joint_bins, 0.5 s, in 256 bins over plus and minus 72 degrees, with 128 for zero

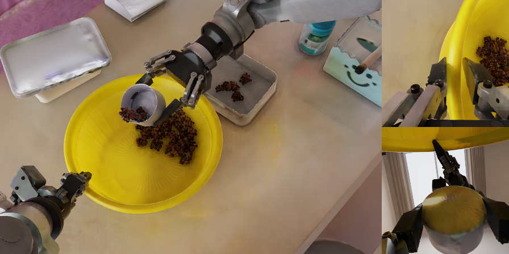R joints -18 51 -45 56 -123 -31 64, 465 -20 190, 0 99 -15, -100 0 0, 64. L joints 12 -38 58 -89 -116 18 -12, 482 122 92, 35 -54 -76, -1 -82 58, 20. Camera 139 200 853, 33 -34 -88, -72 -70 0

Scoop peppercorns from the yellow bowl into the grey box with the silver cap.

128 128 128 128 128 128 128 67 128 128 128 128 128 128 128 0
